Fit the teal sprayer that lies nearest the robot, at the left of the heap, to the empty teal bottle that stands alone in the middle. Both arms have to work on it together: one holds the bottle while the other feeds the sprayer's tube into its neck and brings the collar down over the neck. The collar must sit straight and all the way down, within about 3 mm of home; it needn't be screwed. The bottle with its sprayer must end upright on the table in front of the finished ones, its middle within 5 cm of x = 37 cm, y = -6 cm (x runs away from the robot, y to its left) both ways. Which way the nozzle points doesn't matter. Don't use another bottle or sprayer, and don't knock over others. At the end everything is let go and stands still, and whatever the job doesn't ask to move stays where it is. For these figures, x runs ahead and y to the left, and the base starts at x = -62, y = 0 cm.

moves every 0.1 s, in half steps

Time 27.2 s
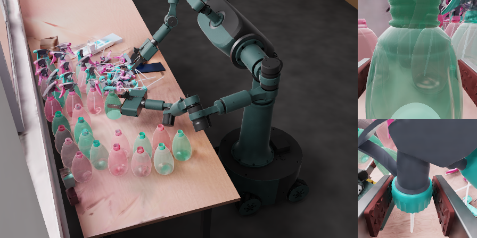C540 R443801706433565463480533592031e495693772 L419825674403506524524500597070e513777602

R493484502505486516490 L506498513500506500490
R489478503506480525490 L508498522500510500490
R493486502504488514490 L504500514500506500490
R493484502504488514490 L504500512500506500490
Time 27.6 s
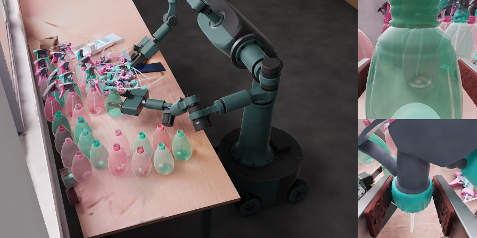C540 R441797707430557458466526591031e494692774 L421825677405506530530500596070e513777601

R491476503507480523490 L508500522500510500490
R495486503504488514490 L504498514e506512494
R494486500504486514490 L504498512500506500490e507514492
R488478498506476521490 L508502520500508500490
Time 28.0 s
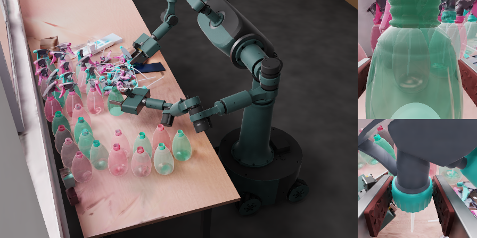C540 R439793707428549450451516586031e492692776 L422825681407506535535500594070e514777600

R487478494503474522490 L509502524500510500490
R487480494502474520490 L508500526500512500490
R486480491501472517490 L509500524500512500490
R485480487499470515490 L509500524500510500490e508518490
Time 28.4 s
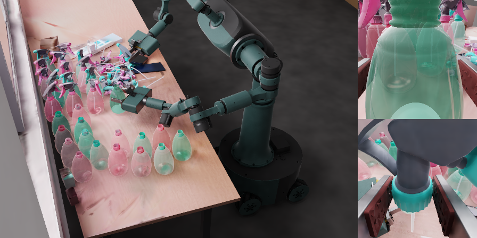C540 R437789705434540436433507573031e484694783 L424825686410506543543500590070e514778600

R486482485500470513490 L506500519500508500490e510522489
R484482486499470510490 L506502519500508500490
R491490491498480506490 L503500509
R491492489497482503490 L503502505
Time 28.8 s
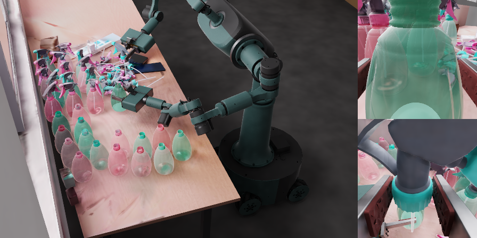C540 R434786703445535424420502559031e476696793 L425825689412507547547501588070e515780600

R489490484496476505490 L503504505502502501490e511522493
R487490487497480503490 L501502504e512526489
R487492487497482501490 L501504503
R490492486497480501490 L500506500
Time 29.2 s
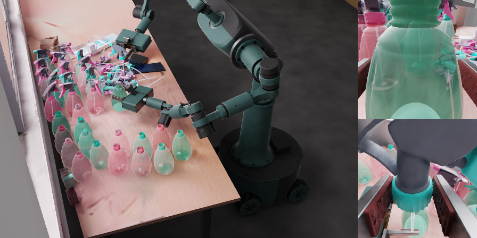C540 R432784699457532416411501546031e468701802 L425826690413506548548500588070e516784599

R492494487497482501490 L500504500
R491494489497484501490 L500502500
R493494489497486501490 L500502500e509518492
R493494489499486502490 L500504500e511520491
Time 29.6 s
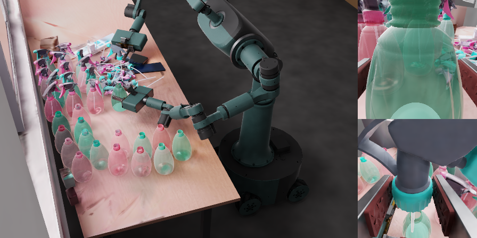C540 R430783697468531410406501534031e463706809 L425826691413506548548500588070e517785599

R492496491497488501490
R494496494497488501490 L500502500
R496496494499490502490 L500502500
R496496492499490502490 L500502500
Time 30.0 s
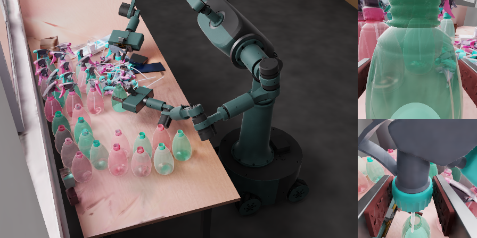C540 R429782695475529408404501526031e460710813 L425827691413506548548500588070e517787599

R496498494498494499490 L500502500e509516492
R495498496499494502490 Le511516493
R497498495499492502490 L501504498
R497496495498494499490
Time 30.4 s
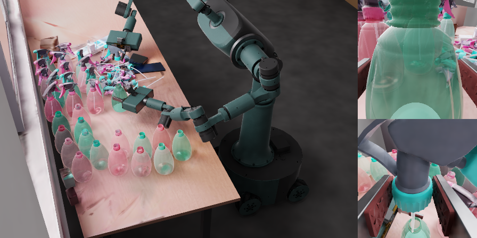C540 R428782694480529406402501521031e458711813 L425827691413506548548500588070e518788598

R497496497498496499490
R497498497499496502490 L500502500
R497498497500494500490
R497498495
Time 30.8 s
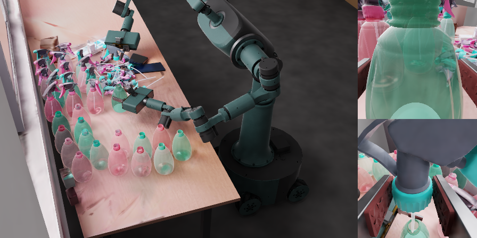C540 R427781694483528406402501518031e458712813 L425828691413506548548500588070e518789598

R497498495499496502490 L500502500e508512494
R497496495499494502490 Le508514494
R497496497498494499490
R499498497498494499490 L500502500
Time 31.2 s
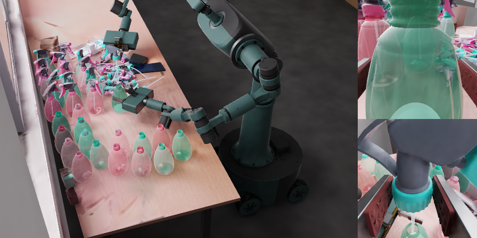C540 R427780693487527405401501514031e458712812 L425828691413506548548500588070e519790598

R497498497
R497498495499496502490
R499498496499494502490 L500502500
hold
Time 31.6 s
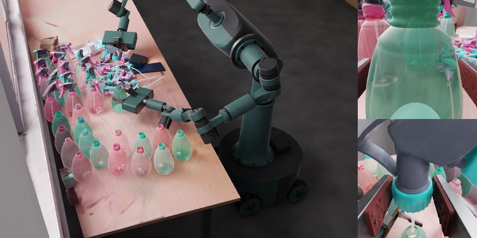C540 R426780692490527404401500511031e457712810 L425828690413506548548500588070e519791598

hold
hold
hold
R500506494503500499490
R499514489
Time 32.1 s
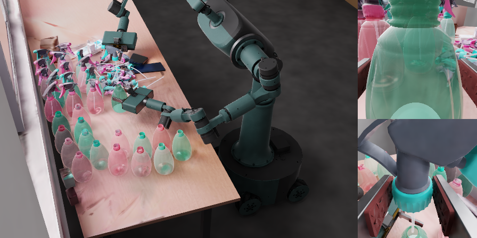C540 R426780691490527404401500511031e457712810 L425828691412506548548500588070e519791598

R501520492
R502526494
R502528494503502499490
R502528494
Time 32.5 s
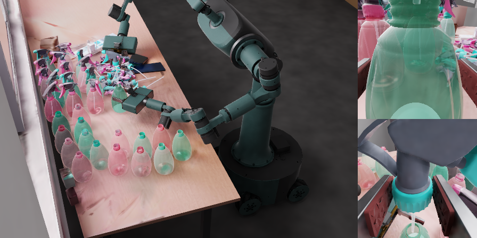C540 R427787690489529405401501511031e455716807 L425828691412506548548500588070e519791598

R501522496
R501524498
R501526496
R501528496
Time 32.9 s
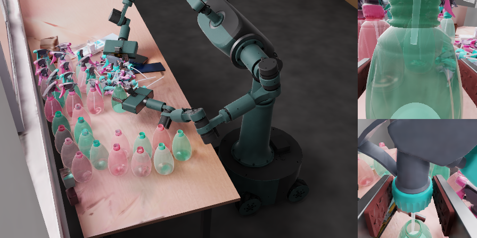C540 R427791689489529405401501511031e454719806 L425828691412506548548500588070e519791598

R501528496
R501528498
R503526499
R501522498
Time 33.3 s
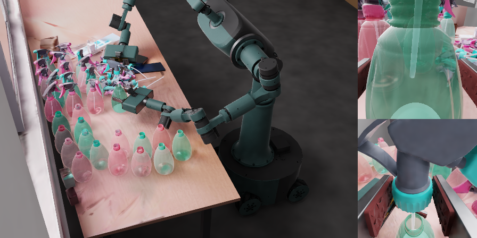C540 R427798689489529405401501511031e451723804 L425828691412506548548500588070e519791598

R501514498
R501514498
R501518498
R501518498
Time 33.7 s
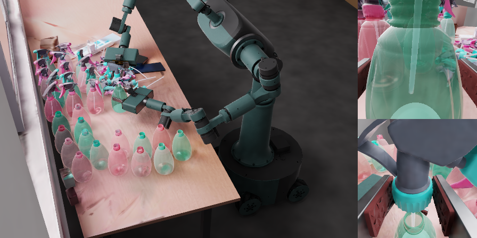C540 R427801688489529405401501512031e450726803 L425828691412506548548500588070e519791598

R501514498
R501512498
R503512499
R503510499
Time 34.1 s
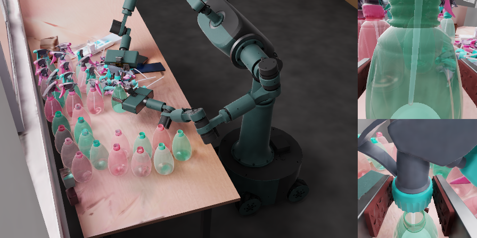C540 R427804688489529405401501512031e450728803 L425828691412506548548500588070e519791598

R501510498
R501508498
R500508500
R500508500
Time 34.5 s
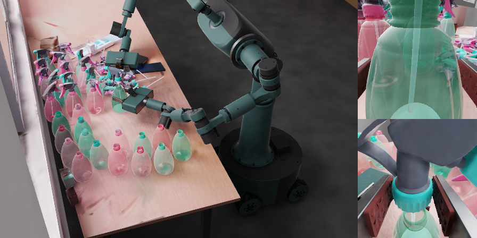C540 R427806688489529405401501512031e449730802 L425828691412506548548500588070e519791598

R500506500
R501504498
R501504498
R500506500
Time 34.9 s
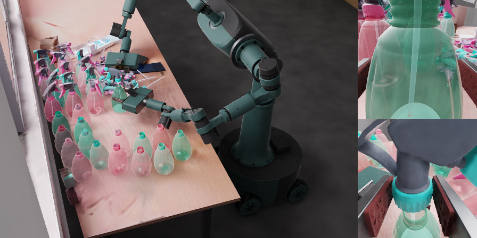C540 R428807688489529405401501512031e449730802 L425828691412506548548500588070e519791598

R500504500
R501504498
R501504498
R500504500
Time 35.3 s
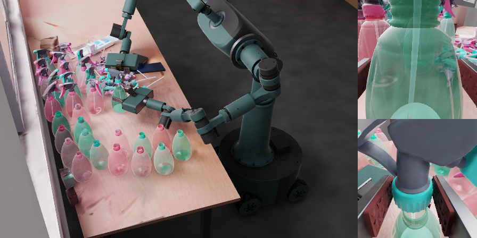C540 R428808688489529405401501512031e449731801 L425828691412506548548500588070e519791598

R500504500
R500504500
R500504500
R501504498
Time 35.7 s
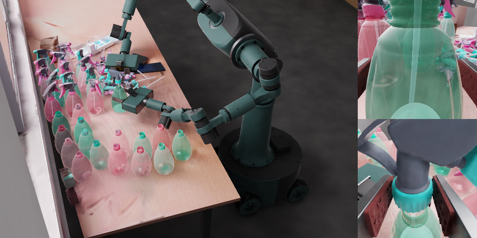C540 R427809688489529405401501512031e448732801 L425828691412506548548500588070e519791598

R501504498
hold
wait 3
R499506502
R499512502
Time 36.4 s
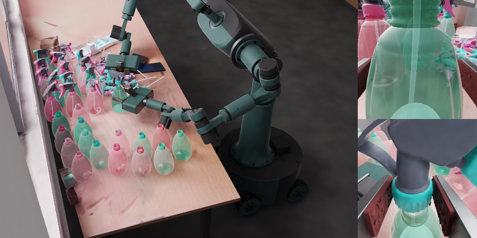C540 R427810687489529405401501511031e448733801 L425828691413506548548500588070e519791598

R500512500
R500510500
R500512500
R500512500
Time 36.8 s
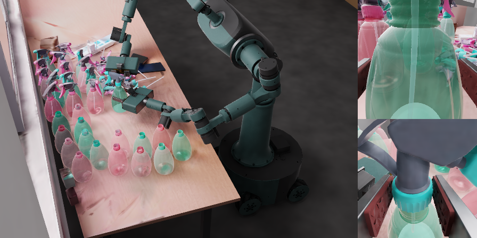C540 R427813687489529405401501511031e448735800 L425828691413506548548501588070e519791598

R500510500
R500504500
R500504500
R500506500
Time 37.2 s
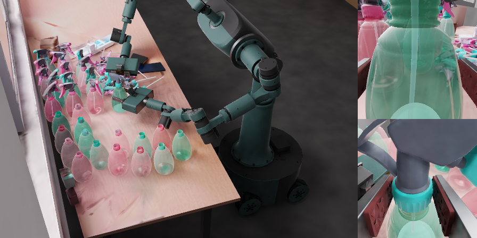C540 R427814687489529405401501511031e447736800 L425828691413506548548501588070e519791598

R500506500
R499506502
R499506502
R500506500
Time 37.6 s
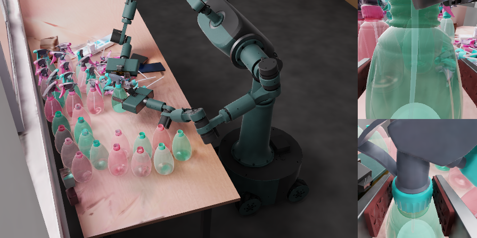C540 R427815687489529405401501511031e447737800 L425828691413506548548501587070e519791598

R500506500
R500504500500510500490
R500504500500520500490
R499504502499518497490
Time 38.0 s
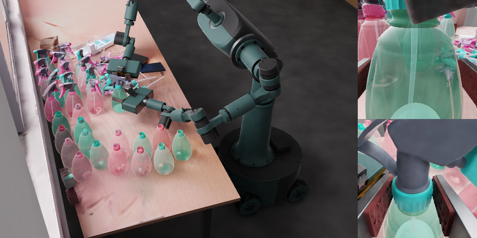C540 R427816687481528406402500520031e447738800 L425828691413506548548500588070e519791598

R497504503499524497490
R497502501501534498490
R501502503501538498490
R504504501501538498490
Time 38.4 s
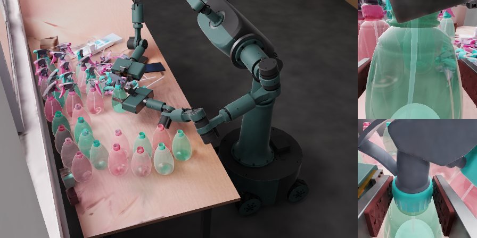C540 R426816688458528414410500544031e447739795 L425828691413506548548500588070e519791598

R504502501501536498490
R504502501501536498490
R504502501498538499490
R502500501498538499490
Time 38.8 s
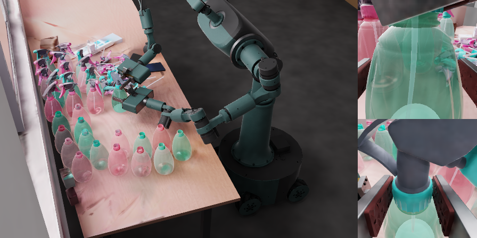C540 R426817688438528427424501565031e450740784 L425828691413506548549501587070e519791598

R504502501500536500490
R504502501500536500490
R504502501501536498490
R504502499500536500490
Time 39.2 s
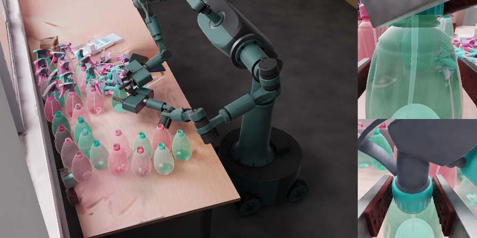C540 R426817689418528451449501586031e455745771 L426828691413506549549501587070e519791598

R504502499500520500490
R505502497
hold
hold
R502498501
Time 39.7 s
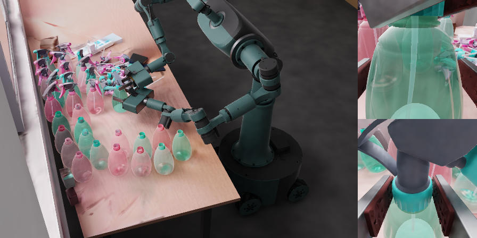C540 R426817689415528455454501589031e457747767 L426828691413506549549501587070e520791598

R502494501
R501496498500500500522 L498500499500500500517
R500500500500500500522 L500500500501500498517
R500500500500500500516 L501500498498500499512
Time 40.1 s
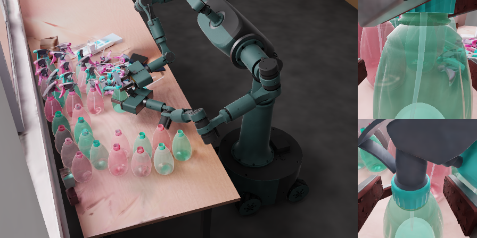C540 R426817689415529455454501589052e457747767 L425828690412506548548500588086e520791597

hold
hold
hold
R511494506 L510498495
R520492511 L520498490
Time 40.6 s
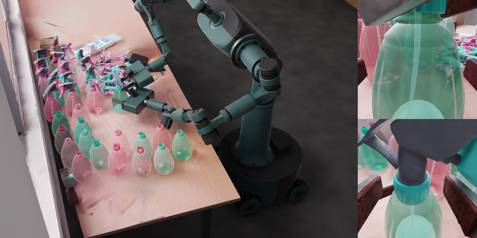C540 R428817690415529455453501589052e457746767 L427828689413507548548500588086e520791596

R521492511 L523498487
R523490512 L522498484
R523490512 L522498486
R521492511 L522498486
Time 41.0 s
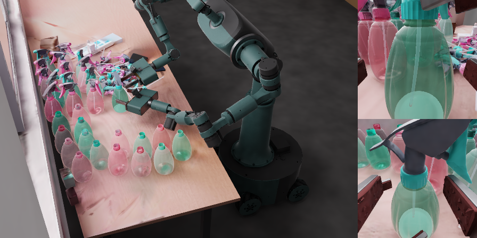C540 R432815692415529455453501589052e457745766 L431827687413506548548501588086e522791592

R518492510 L521498488
R515494507 L516500491
R511488506 L513492492
R511478506 L513484492
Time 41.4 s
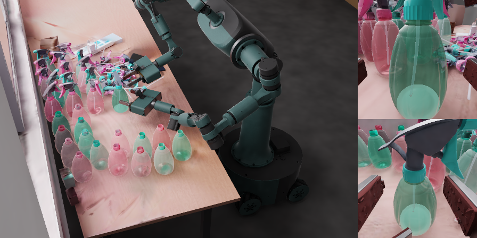C540 R436813694415529455453501588052e458744766 L435827685413507548548500588086e524791589

R512474508 L516482491
R513476506 L516480491
R511476506 L514480490
R511476506 L514482490
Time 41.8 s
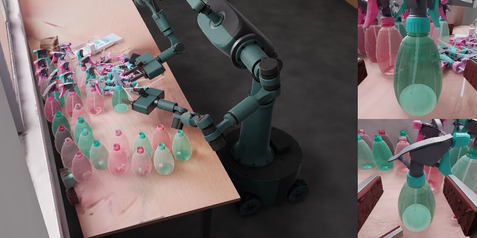C540 R439807695416529455453501588052e459739766 L439823683413507548548501588086e526789585

R509480505 L513484492
R503490503 L506492496
hold
hold
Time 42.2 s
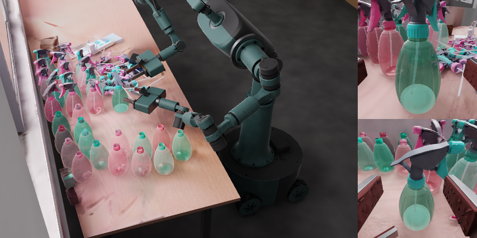C540 R440805696416529455453501588052e459738767 L440822682413507548548500588086e526788583

hold
hold
hold
hold
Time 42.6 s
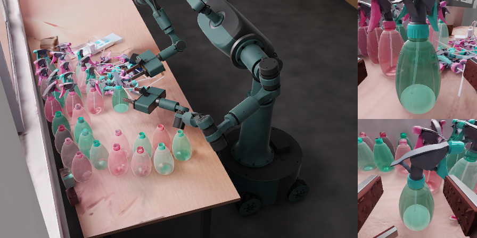C540 R440805696416529455453501588052e459738767 L440821682413507548548501588086e526788583

hold
hold
hold
hold
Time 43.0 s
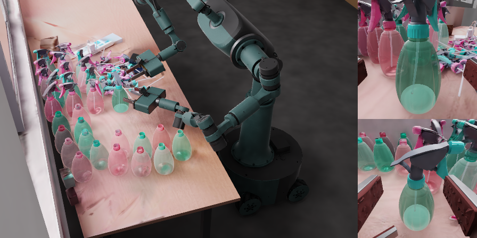C540 R440805696416529455453501588052e459738767 L440821682413507548548501588086e526788583

hold
hold
hold
hold
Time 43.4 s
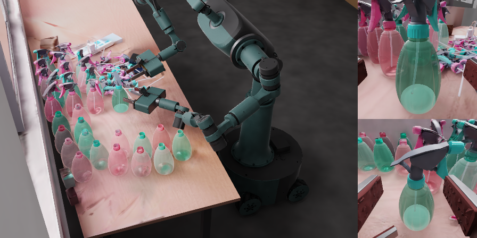C540 R440805696416529455453501588052e459738767 L440821682413507548548501588086e526788583

done
